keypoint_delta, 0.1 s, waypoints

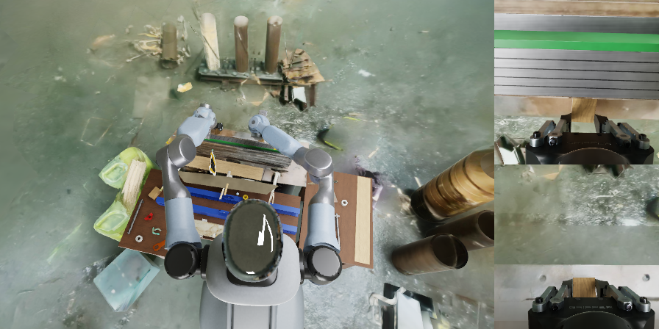R 66 1229 824, 9 92 39, 98 0 -21, 31. L -184 1230 880, 11 90 42, -98 2 21, 32. Camera 1794, -1 88 47, 100 2 0

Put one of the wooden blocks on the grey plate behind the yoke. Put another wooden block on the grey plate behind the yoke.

R499501499530501492468501506 L497503492530498496467499509
